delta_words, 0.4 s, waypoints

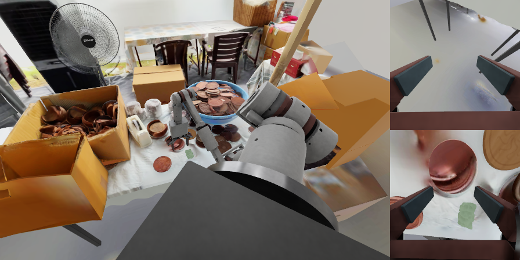R -77 713 596, -1 100 1, 90 0 43, 75. L -713 809 -108, -65 66 37, 48 -2 88, 78. Base. Head -60 44. Camera 727, 0 70 72, 100 0 0

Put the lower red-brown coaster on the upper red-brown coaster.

R right 1 down 7 away 2 tipaway 0 open 2 L right 0 tipaway 0 B500500500
